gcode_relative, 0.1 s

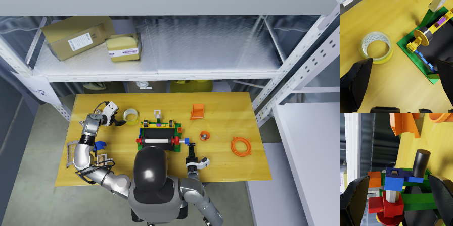R 222 -175 123, 98 -5 -18, -18 -17 -97, 64. L 357 204 217, 45 -53 -72, -70 -71 8, 73. Camera -82 -38 1116, 46 -2 -89, 0 -100 2

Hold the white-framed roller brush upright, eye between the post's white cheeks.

T1 G91 G1 X1.5 Y-8.2 Z5.7 A-1.3 B0.0 C1.0 S65.2
T2 G91 G1 X3.7 Y-6.8 Z1.7 A0.6 B0.1 C2.5 S73.3
